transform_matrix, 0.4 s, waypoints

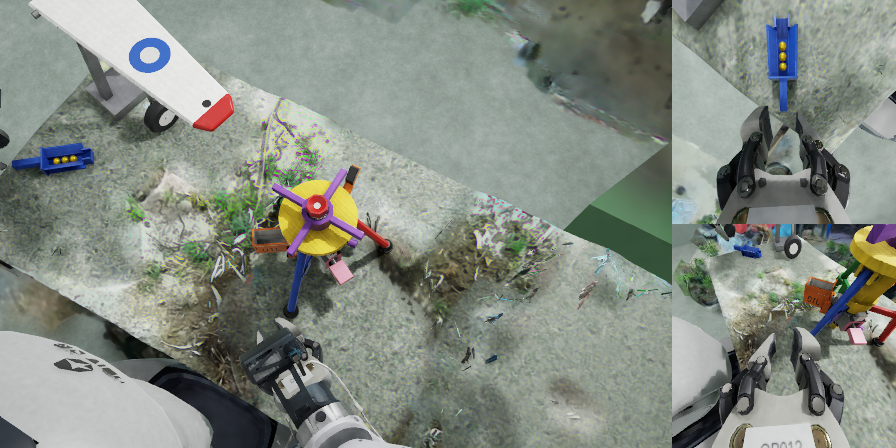R 265 -60 105, 46 82 -35, 87 -49 0, 21. L 306 479 52, 31 -39 -87, -78 -63 1, 32. Camera 176 -213 956, 30 17 -94, 48 -88 0
right matrix: 0.168 0.873 0.457 0.265 0.303 -0.487 0.819 -0.060 0.938 0.001 -0.346 0.105; gripper: 0.021
left matrix: 0.546 -0.778 0.309 0.306 -0.673 -0.628 -0.391 0.479 0.499 0.005 -0.867 0.052; gripper: 0.032

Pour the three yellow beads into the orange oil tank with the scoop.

right matrix: 0.169 0.874 0.456 0.266 0.302 -0.486 0.820 -0.060 0.938 -0.001 -0.346 0.105
left matrix: 0.550 -0.776 0.309 0.313 -0.671 -0.631 -0.390 0.469 0.498 0.007 -0.867 0.029; gripper: 0.026
